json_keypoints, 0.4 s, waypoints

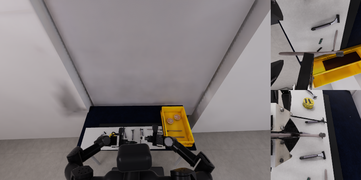R 450 -52 155, 39 49 -78, 13 -87 -48, 9. L 408 13 134, 22 -74 -63, -26 -67 70, 82. Camera -55 -47 1398, 69 4 -73, 2 -100 -4
{"right": {"points": [404.0, -111.6, 248.0, 448.5, -39.7, 161.6, 452.3, -64.8, 147.6]}, "left": {"points": [381.1, 102.3, 209.9, 394.4, -21.0, 169.4, 420.8, 47.7, 98.3]}}

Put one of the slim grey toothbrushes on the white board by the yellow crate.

{"right": {"points": [404.2, -111.6, 248.2, 449.3, -43.6, 159.6, 452.0, -60.9, 149.9]}, "left": {"points": [388.0, 88.6, 205.3, 391.6, -40.9, 189.3, 418.8, 10.8, 105.2]}}
